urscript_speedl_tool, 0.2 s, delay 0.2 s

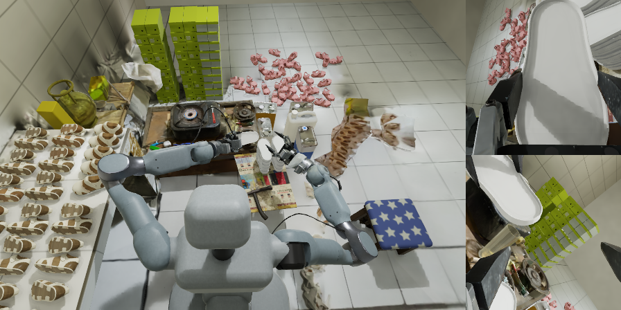R 183 1009 756, -69 -4 72, 46 -80 40, 86. L 35 1021 765, 61 49 62, 15 69 -70, 66. Camera 1580, -1 84 55, 100 1 0

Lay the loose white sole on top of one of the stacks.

speedl(in_tool([0.000, 0.000, 0.000, 0.00, 0.00, 0.00]), a=5) # right
rq_move(39) # right
speedl(in_tool([0.038, -0.052, 0.040, -0.23, 0.26, 0.59]), a=5) # left
rq_move(107) # left
